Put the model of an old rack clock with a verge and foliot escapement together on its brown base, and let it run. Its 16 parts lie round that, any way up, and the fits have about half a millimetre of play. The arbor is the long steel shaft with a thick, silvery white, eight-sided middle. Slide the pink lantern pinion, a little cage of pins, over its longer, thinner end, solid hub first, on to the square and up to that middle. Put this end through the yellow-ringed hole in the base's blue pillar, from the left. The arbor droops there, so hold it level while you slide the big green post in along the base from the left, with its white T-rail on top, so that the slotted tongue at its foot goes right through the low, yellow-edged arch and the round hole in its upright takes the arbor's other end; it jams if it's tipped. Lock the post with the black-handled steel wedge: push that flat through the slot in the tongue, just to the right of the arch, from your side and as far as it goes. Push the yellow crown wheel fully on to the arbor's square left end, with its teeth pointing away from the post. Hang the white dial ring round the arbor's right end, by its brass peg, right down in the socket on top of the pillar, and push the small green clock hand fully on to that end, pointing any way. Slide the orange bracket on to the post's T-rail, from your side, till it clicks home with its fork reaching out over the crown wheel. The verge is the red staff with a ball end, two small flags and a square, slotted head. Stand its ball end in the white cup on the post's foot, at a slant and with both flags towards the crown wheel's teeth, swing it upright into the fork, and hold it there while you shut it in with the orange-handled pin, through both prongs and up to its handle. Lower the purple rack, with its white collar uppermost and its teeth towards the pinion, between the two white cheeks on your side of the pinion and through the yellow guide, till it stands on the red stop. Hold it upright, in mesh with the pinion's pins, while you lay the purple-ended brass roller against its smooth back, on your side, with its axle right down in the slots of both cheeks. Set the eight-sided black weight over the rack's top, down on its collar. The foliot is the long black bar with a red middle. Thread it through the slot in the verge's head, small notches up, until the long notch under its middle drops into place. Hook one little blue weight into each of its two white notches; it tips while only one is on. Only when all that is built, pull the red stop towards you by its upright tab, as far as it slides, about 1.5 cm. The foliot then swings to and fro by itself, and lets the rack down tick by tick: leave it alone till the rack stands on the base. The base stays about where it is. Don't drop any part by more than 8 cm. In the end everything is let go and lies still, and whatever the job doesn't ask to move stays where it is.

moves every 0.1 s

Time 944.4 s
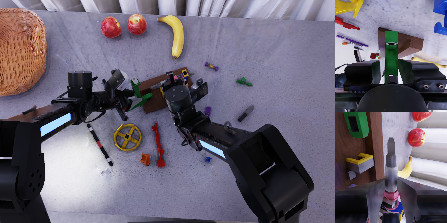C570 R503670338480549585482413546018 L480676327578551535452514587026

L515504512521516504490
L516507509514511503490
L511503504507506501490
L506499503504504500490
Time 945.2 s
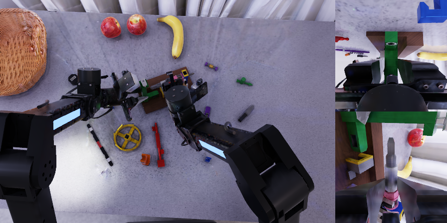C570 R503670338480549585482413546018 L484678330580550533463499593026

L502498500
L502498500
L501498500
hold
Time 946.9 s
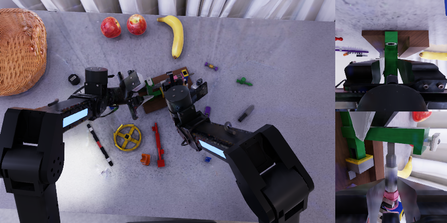C570 R503670338480549585482413546018 L489680332582548533464498593026

L506500504
L504500504
L502499503
L501499502
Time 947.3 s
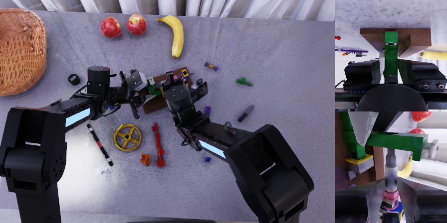C570 R503670338480549585482413546018 L490680333582548533464498593026

L500500502
L500500502
L500500502
hold
hold
hold
L499500502
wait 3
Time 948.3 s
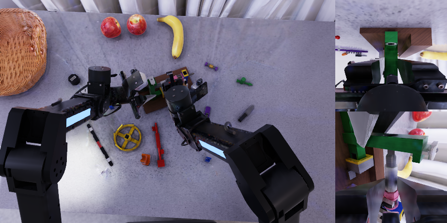C570 R503670338480549585482413546018 L491680333582548533463498593026

hold
hold
hold
hold
R500500500500500500514 L502499501
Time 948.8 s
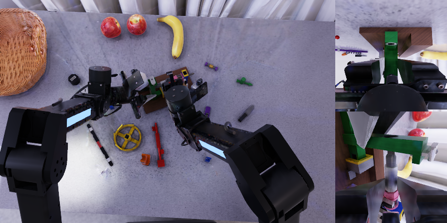C570 R504670338480549585483413546019 L491680333581548533463498593026

R500500500500500500510 L505499502
R500500500500500500507 L507499503
R495500498 L507499504
R494500498 L505499503
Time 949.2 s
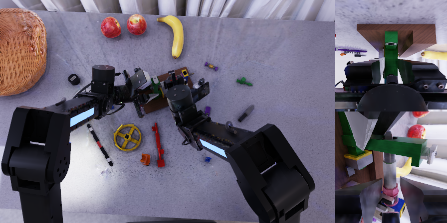C570 R505670339482549586483413546027 L493680334581548533463498593026

R495500498 L506499502
R496501498 L506499502
R498501499 L505499503
L505499503
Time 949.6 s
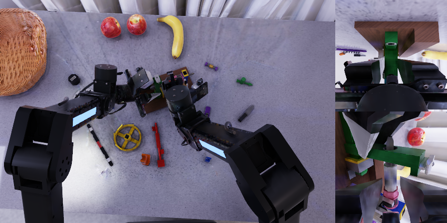C570 R504670338481549585483413546027 L495680334581548533463499593026

L505499503
L504499503
L504499503
L504499502
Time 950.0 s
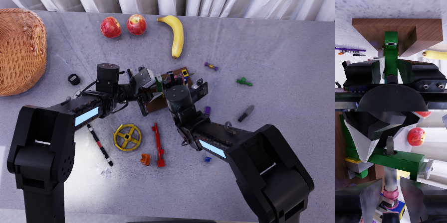C570 R504670338481549585483413546027 L496680335581548533463499593026

L504499503
L505499503
L505499503
L505499503
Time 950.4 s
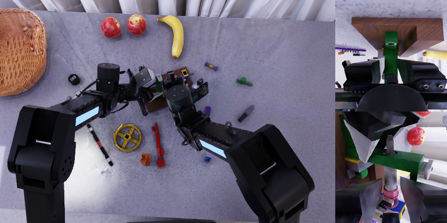C570 R504670338481549585483413546027 L496680335581548533463500593026

R500500500 L500500500500500500490
hold
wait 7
L501500500500500500514
L500500500500500500510
